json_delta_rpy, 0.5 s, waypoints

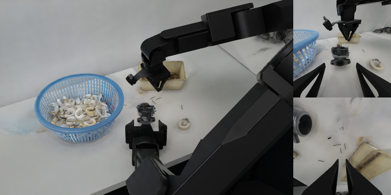R 492 -25 55, -2 -18 -98, 91 -41 6, 18. L 414 141 47, 60 -79 -14, -79 -61 0, 78. Camera -98 795 839, 48 -61 -64, -79 -62 0

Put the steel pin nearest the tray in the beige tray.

{"right": {"position": {"x": 4.7, "y": -2.9, "z": -13.1}, "rotation": {"roll": -4.4, "pitch": 5.3, "yaw": 3.9}, "grip": 0.12}, "left": {"position": {"x": -0.3, "y": 0.3, "z": -0.8}, "rotation": {"roll": 0.1, "pitch": 0.4, "yaw": 0.4}, "grip": 0.80}}
